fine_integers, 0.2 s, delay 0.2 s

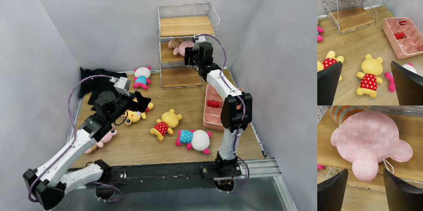R 580 -200 292, 95 20 -24, 20 -98 0, 59. L 271 80 334, 78 -62 -14, -57 -78 27, 82. Camera -192 12 935, 56 -1 -83, -6 -100 -3
57960,-19951,29221,-23711,-2456,-18508,5928,27145,8015,33394,19674,-3924,15478,8180

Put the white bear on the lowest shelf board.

58024,-19964,29072,-23825,-2407,-18405,5980,27145,8012,33412,19667,-3924,15482,8180
